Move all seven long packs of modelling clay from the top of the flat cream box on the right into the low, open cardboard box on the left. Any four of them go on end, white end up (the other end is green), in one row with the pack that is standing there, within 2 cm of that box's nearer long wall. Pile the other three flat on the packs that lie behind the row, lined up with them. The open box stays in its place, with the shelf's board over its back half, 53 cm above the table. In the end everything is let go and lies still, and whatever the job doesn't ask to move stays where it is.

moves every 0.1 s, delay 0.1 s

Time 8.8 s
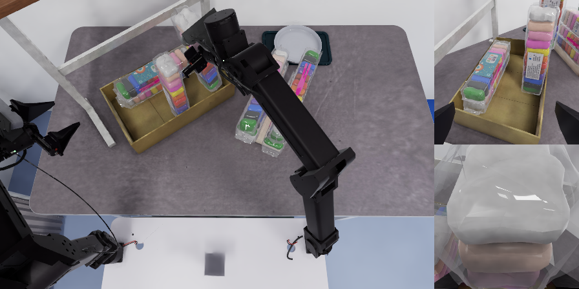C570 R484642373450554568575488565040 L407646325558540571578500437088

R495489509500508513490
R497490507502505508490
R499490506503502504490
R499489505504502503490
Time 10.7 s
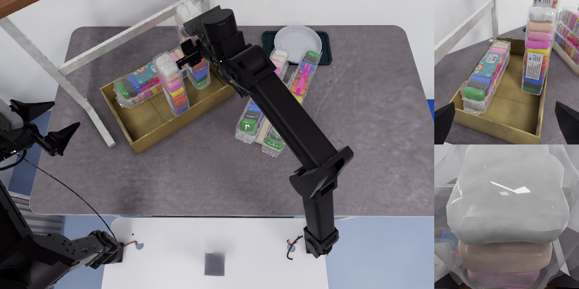C570 R483640375450548572582499558040 L407646325558540571578499437088

R493545493
R495546496
R497538498
R500530499
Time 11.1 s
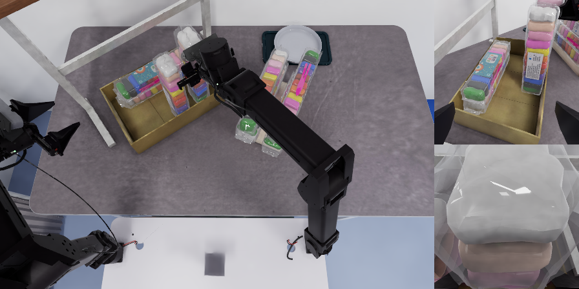C570 R481658371450550571581499558040 L407646325558540571578499437088

R500523499
R499521499
R499516499
R499513500
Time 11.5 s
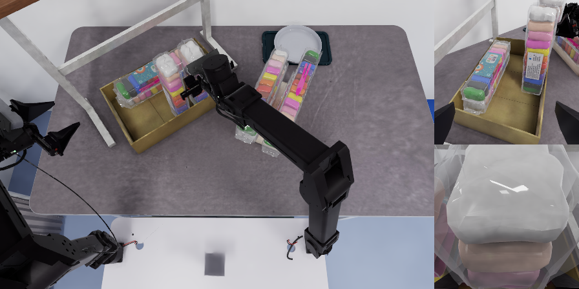C570 R481668371450549571581499558040 L407646325558540571578499437088

R500507500
R500504500
R500503500
R500502500
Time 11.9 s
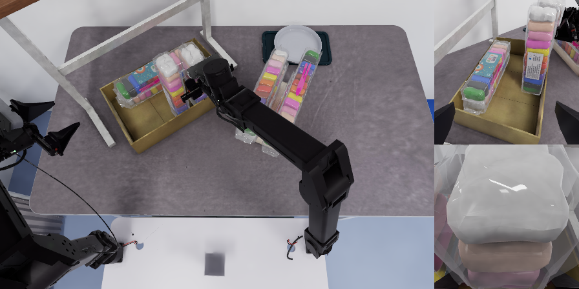C570 R481670371449548572581499558040 L407646325558540571578499437088

R500502500
R500502500
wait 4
R500501500499500500516
R500501500499500500516
R500501500499500500514
R501504499
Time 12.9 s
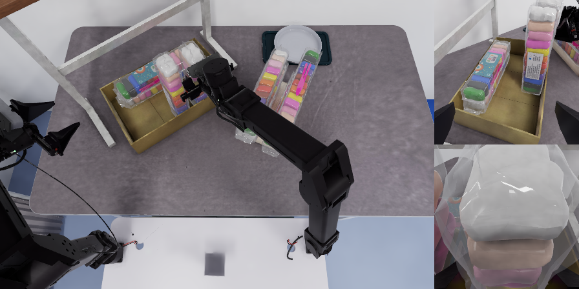C570 R481669371449547572582500558053 L407646325558540571578499437088

R501505499
R501505499
R501504499
R511493484
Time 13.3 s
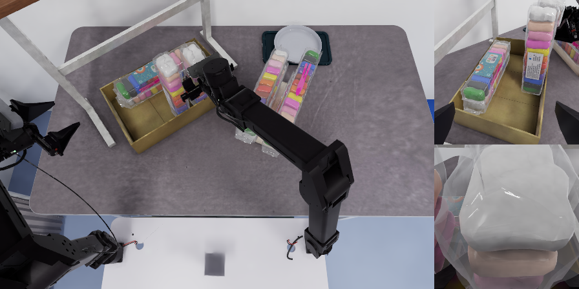C570 R481669371449548572582500558054 L407646325558540571578499437088

R521482468
R531470455501498497500
R534467449502496494500
R534478455503490484500
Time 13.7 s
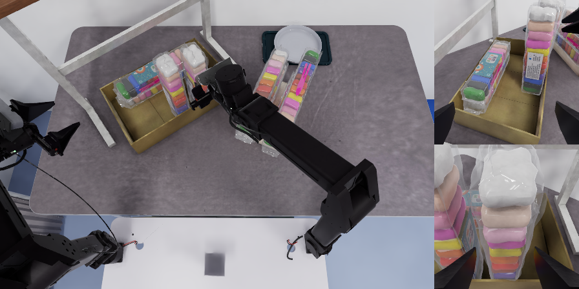C570 R490662359450548572581498558054 L407646325558540571578499437088

R531487463503485477500
R528498472503483473500
R526500475503482472500
R523498480503481473500
